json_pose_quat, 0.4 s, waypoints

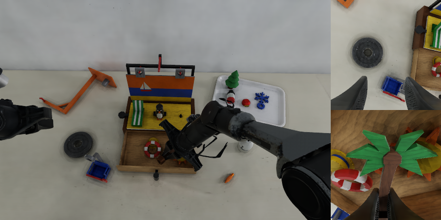R 342 -16 43, -7 52 -85, -68 -65 -34, 9. L 318 274 236, 44 -15 -88, 13 -96 23, 42. Camera 91 -20 628, 58 2 -81, 4 -100 0
{"right": {"position": [0.342, -0.016, 0.043], "rotation": [0.240, -0.897, 0.346, 0.133], "gripper": 0.009}, "left": {"position": [0.318, 0.274, 0.236], "rotation": [0.100, 0.966, 0.090, 0.219], "gripper": 0.042}}

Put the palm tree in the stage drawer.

{"right": {"position": [0.342, -0.017, 0.039], "rotation": [0.242, -0.894, 0.352, 0.134], "gripper": 0.002}, "left": {"position": [0.318, 0.274, 0.235], "rotation": [0.099, 0.966, 0.090, 0.220], "gripper": 0.043}}
